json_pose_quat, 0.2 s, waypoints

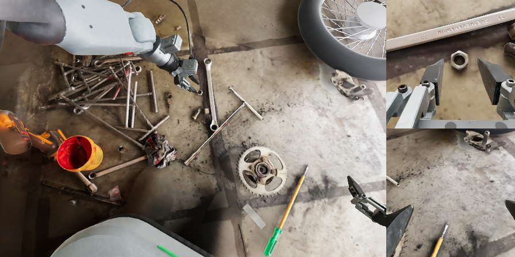R 408 -318 216, 78 23 -59, 28 -96 -1, 101. L 537 226 43, 17 -54 -82, -95 -30 0, 39. Camera 192 64 704, 27 14 -95, 45 -89 0
{"right": {"position": [0.408, -0.318, 0.216], "rotation": [0.069, -0.882, -0.124, -0.450], "gripper": 0.101}, "left": {"position": [0.537, 0.226, 0.043], "rotation": [0.176, 0.769, -0.565, 0.242], "gripper": 0.039}}

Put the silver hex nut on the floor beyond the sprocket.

{"left": {"position": [0.539, 0.220, 0.023], "rotation": [0.174, 0.772, -0.561, 0.242], "gripper": 0.038}}
